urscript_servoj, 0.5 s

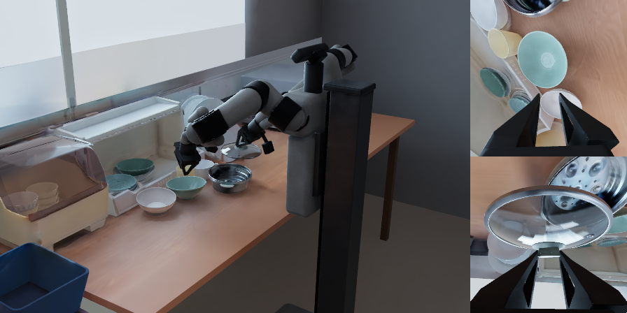R joints -76 73 -101 -141 -85 1 -55, 397 -120 171, 68 -1 -73, -2 100 -3, 34. L joints -32 83 -47 -145 -23 23 -53, 440 165 141, 35 -17 -92, -82 41 -39, 33. Torso joints 560. Base. Camera -786 1539 858, 55 -76 -34, -81 -59 0
servoj([-1.3288, 1.2761, -1.7628, -2.4593, -1.4837, 0.0246, -0.9632]) # right
rq_move(158) # right
servoj([-0.5645, 1.4483, -0.8119, -2.5298, -0.4030, 0.4096, -0.9184]) # left
rq_move(162) # left
set_torso([0.560])
set_base([0.000, 0.000, 0.0000])

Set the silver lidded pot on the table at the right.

servoj([-1.3790, 1.1587, -1.8322, -2.4636, -1.4448, 0.1107, -1.0567]) # right
rq_move(255) # right
rq_move(158) # left
set_base([0.000, 0.000, 0.0001])
